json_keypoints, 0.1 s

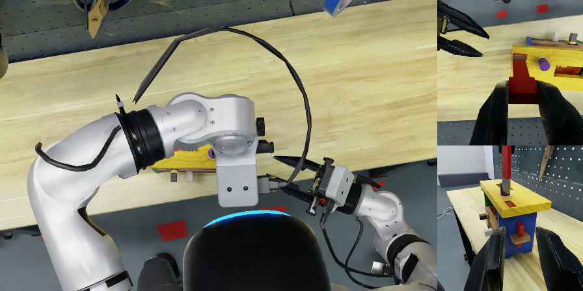R 210 -70 116, 47 88 1, 88 -47 0, 26. L 230 -7 210, -4 -7 -100, 6 100 -7, 24. Camera 103 32 1029, 17 -2 -99, -11 -99 0
{"right": {"points": [153.0, -175.7, 115.1, 189.7, -59.2, 115.9, 230.2, -81.0, 115.8]}, "left": {"points": [235.6, 0.7, 329.5, 231.6, 14.8, 208.4, 229.1, -29.0, 211.4]}}

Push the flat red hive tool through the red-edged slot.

{"right": {"points": [153.1, -175.6, 115.4, 190.0, -59.1, 116.1, 230.5, -81.1, 116.1]}, "left": {"points": [234.1, -5.1, 322.3, 234.5, 2.1, 202.1, 232.6, -17.8, 202.6]}}
